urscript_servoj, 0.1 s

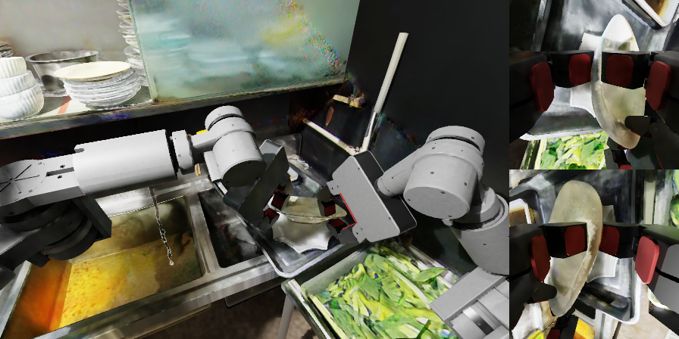R joints 156 -93 47 97 31 -119 -56, 640 -222 322, 49 10 -86, -79 -37 -49, 2. L joints -10 111 2 -49 -81 70 -124, 672 -64 323, 43 -25 -87, 63 -60 49, 1. Torso joints 570. Base. Head 0 35. Camera 131 0 876, 81 1 -58, 1 -100 0
servoj([2.7296, -1.6293, 0.8202, 1.6943, 0.5329, -2.0839, -0.9860]) # right
rq_move(250) # right
servoj([-0.1811, 1.9455, 0.0348, -0.8527, -1.4151, 1.2156, -2.1720]) # left
rq_move(252) # left
set_torso([0.570])
set_base([0.000, 0.000, 0.0000])
set_head([-0.0002, 0.6178])

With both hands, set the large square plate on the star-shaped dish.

servoj([2.6915, -1.6170, 0.8075, 1.7084, 0.5179, -2.0634, -0.9862]) # right
rq_move(255) # right
servoj([-0.1546, 1.9404, 0.0499, -0.8682, -1.4010, 1.1993, -2.1837]) # left
rq_move(255) # left
